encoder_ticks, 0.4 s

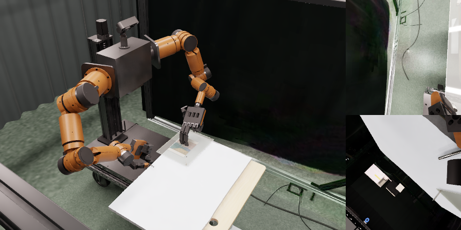R joints 123 -48 7 97 -125 7 -98, 294 -252 -5, 93 -11 -34, -10 -99 5, 0, tips -95 -88 132, -86 -95 129, -43 -76 100, -37 -90 42, -19 -109 34. L joints -96 -77 -83 99 -63 -59 -112, 339 156 32, -9 41 -91, 72 -61 -35, 151, tips -95 46 167, -185 204 102, -161 229 98, -37 91 43, -18 109 35. Camera 1210 -1358 1351, -46 68 -56, 83 56 0
3449,1499,2127,3156,624,2133,928,0,-95,-88,132,-86,-95,129,-43,-76,100,-37,-90,42,-19,-109,34,960,1167,1100,3170,1333,1379,772,151,-95,46,167,-185,204,102,-161,229,98,-37,91,43,-18,109,35

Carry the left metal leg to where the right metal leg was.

3446,1505,2141,3171,624,2147,928,0,-95,-88,132,-86,-95,129,-43,-76,100,-37,-90,43,-19,-110,34,960,1167,1100,3170,1333,1379,772,151,-94,46,167,-185,204,101,-161,229,98,-37,91,43,-18,109,35
